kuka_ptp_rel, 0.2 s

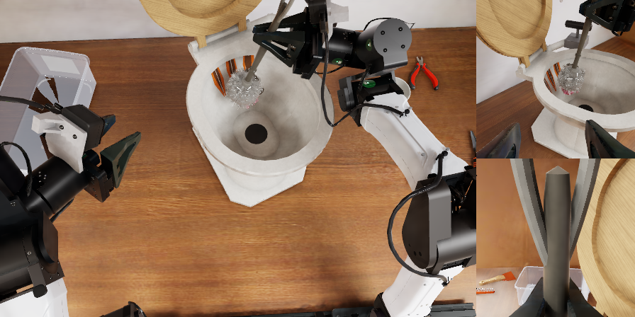R joints 10 109 85 52 -71 24, 438 -9 398, 12 98 15, 99 -12 3, 12. L joints 20 54 72 -43 55 24, 281 202 391, 75 -60 -28, -62 -78 1, 46. Camera 21 54 901, 38 -3 -92, -5 -100 1

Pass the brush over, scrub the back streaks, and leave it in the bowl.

R: PTP_REL {A1 0.11, A2 0.45, A3 -0.20, A4 0.73, A5 0.18, A6 0.02}
R: GRIP(0.0)
L: PTP_REL {A1 -0.50, A2 -0.23, A3 -0.30, A4 0.83, A5 -0.33, A6 -0.36}
L: GRIP(47.1)
